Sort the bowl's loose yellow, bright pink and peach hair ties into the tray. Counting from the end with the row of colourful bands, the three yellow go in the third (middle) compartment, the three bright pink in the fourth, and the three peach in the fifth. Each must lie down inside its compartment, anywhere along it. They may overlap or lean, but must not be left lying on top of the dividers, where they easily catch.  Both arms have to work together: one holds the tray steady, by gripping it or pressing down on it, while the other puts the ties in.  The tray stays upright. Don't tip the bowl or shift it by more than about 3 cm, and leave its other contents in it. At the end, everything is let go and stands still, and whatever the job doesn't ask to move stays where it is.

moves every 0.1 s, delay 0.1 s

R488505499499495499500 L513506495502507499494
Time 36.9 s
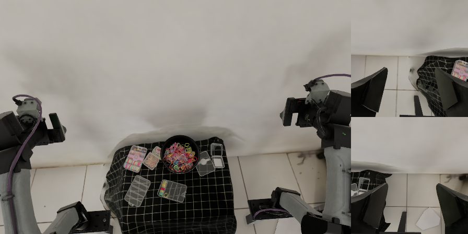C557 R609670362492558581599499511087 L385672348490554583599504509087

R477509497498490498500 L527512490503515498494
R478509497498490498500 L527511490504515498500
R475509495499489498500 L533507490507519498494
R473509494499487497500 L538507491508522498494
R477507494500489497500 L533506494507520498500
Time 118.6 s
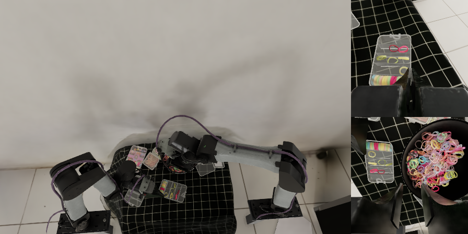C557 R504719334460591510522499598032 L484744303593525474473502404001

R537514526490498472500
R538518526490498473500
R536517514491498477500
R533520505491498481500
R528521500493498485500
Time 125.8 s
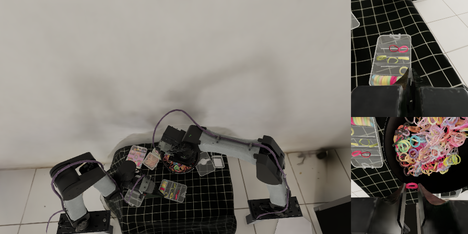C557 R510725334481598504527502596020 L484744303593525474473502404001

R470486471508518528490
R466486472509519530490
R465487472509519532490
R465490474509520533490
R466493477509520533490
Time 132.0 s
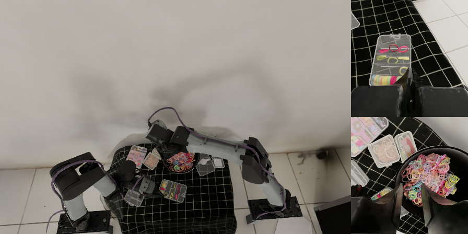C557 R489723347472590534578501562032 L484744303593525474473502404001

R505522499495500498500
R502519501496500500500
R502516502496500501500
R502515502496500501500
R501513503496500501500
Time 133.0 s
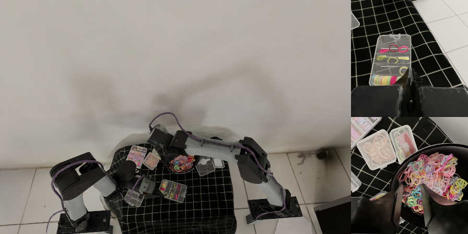C557 R489731347473591532578501562032 L484744303593525474473502404001

R504507502496500500500
R504507502496500500500
R504506501496500499500
R502504500
R501502498
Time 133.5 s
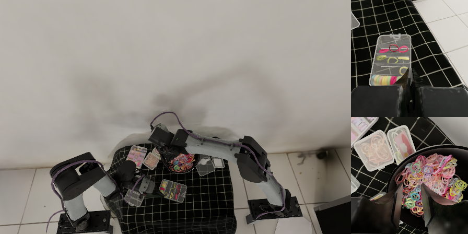C557 R490733348474592530579503561032 L484744303593525474473502404001

R500498498
R500496499
R501496499
R501496500
R501496500
R501496500
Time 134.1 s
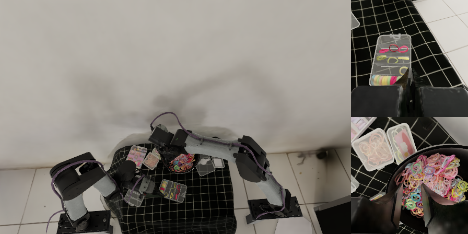C557 R490734348474592529579503562032 L484744303593525474473502404001

R500496500
R500497500
hold
hold
hold
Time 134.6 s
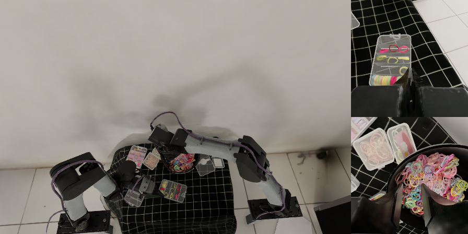C557 R490733348474592528579503562032 L484744303593525474473502404001

R500502500
R500505500
R500508500500500499500
R500511500500500498500
R501513500
R501513500
R500511500
R500510500
R500510500
R500509500
R500510500
R500509500
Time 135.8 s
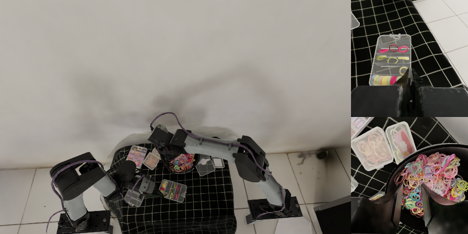C557 R490735347475593528579502562032 L484744303593525474473502404001

R500506500
R500504501
R500502501
hold
hold
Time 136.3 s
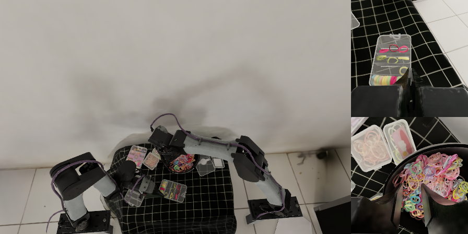C557 R491736347476593528579502562032 L484744303593525474473502404001

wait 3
R500500501500500500477
R500500501500500500477
R499500500500500500486
R499500499499500500490
R499500499499500500490
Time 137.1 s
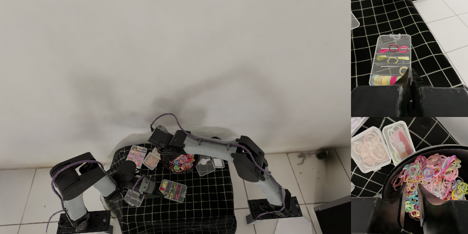C557 R491736348476593529579501562020 L484744303593525474473502404001

R499500499499500500490
R497485500501500503490
R496470501502500506490
R496457499505493510490
R497445497507487514490
R499436490509482517490
R497431485510478520490
R495440481511477521490
R495453478511476521490
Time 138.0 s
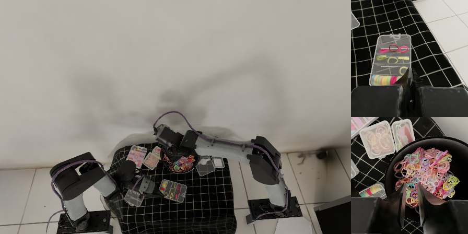C557 R495725345461587531568504573020 L484744303593525474473502404001

R495464473511475520490
R494467470511474521490
R493466468512473522490
R492463467512473524490
R491462468512474525490
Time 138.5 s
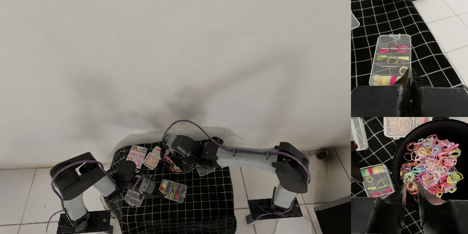C557 R500725336445579526548505588020 L484744303593525474473502404001

R490463469512474525490
R491467468512475524490
R492470466511476523490
R493480465509482520490
R493488466507487517490
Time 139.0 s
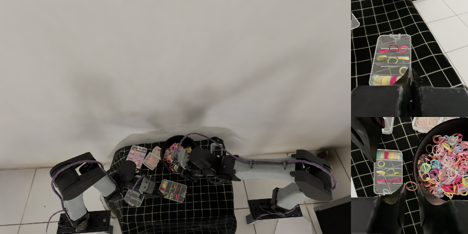C557 R505727324427566515521502598020 L484744303593525474473502404001

R493494469505492514490
R492498480503495510490
R490497492502498507490
R489497500501500505490
R491502501501500502490
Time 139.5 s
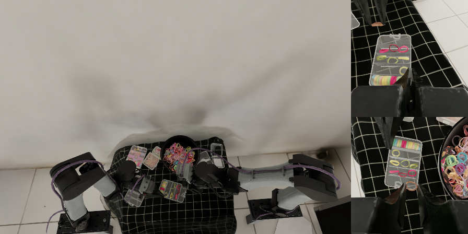C557 R506734315424564510514501599020 L484744303593525474473502404001

R494504500500500500490
R493499500
R493496500
R493495500501500503490
R493496500501500502490
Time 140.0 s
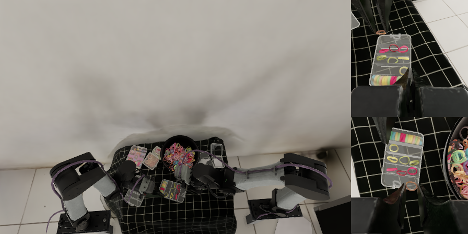C557 R507739315427568509514502599020 L484744303593525474473502404001

R495498500
R495498500501500501490
R494496500
R494494500
R493492500501500503490
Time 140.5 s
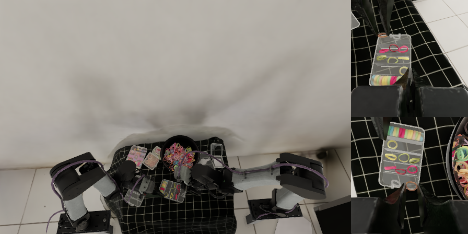C557 R507742315429570509514502599020 L484744303593525474473502404001

R492490500501500504490
R492490500501500504490
R492489500501500504490
R492489500501500504490
R493490500501500504490
R493490500501500504490
R494491500501500503490
R495492501
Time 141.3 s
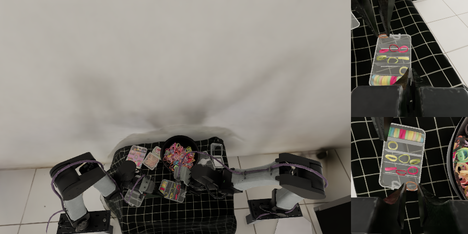C557 R507742315428569509514501599020 L484744303593525474473502404001

R496493501
R496493501
R496493501
R497494501
R499496500
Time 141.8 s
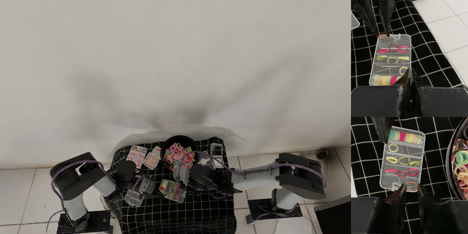C557 R506741315427568509514501599020 L484744303593525474473502404001

R500497500
R500498500
hold
hold
hold
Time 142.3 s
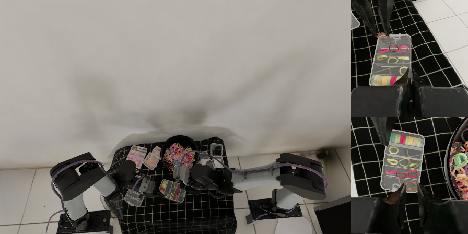C557 R505740315427568509514501599020 L484744303593525474473502404001

R501504500499500499490
R502508500499500498490
R502508500
R502508500
R502508500499500498514
R502508500499500497507
R502508500
R502508500
R502508500
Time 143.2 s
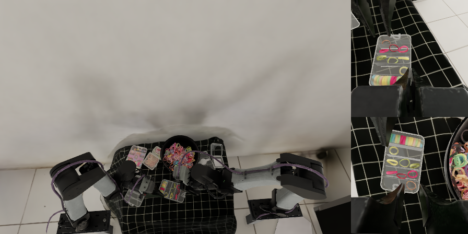C557 R505740315427567509514501599027 L484744303593525474473502404001

R503508500
R503506500
R500493500500500502500
R497482500501500505500
R498460502498504501506
R498439504496509497506
